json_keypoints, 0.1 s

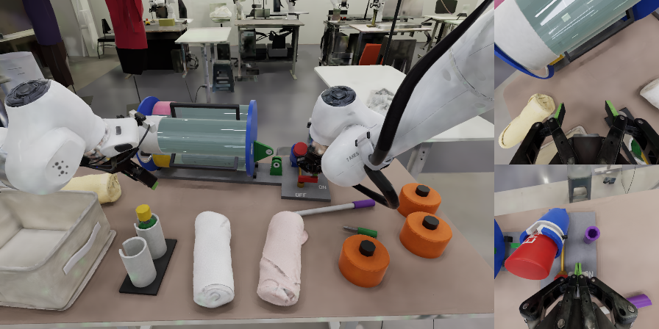R 606 -244 46, 42 -5 -91, -12 -99 0, 0. L 479 240 132, 48 -17 -86, -52 -85 -12, 86. Camera -94 -39 568, 82 1 -57, 0 -100 -2
{"right": {"points": [555.7, -237.8, 155.1, 607.2, -233.7, 46.3, 604.7, -253.5, 46.3]}, "left": {"points": [421.1, 261.0, 235.1, 451.5, 195.0, 125.8, 506.2, 285.2, 138.2]}}

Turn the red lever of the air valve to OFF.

{"right": {"points": [553.3, -237.0, 155.0, 605.1, -232.9, 46.4, 602.7, -252.8, 46.3]}}
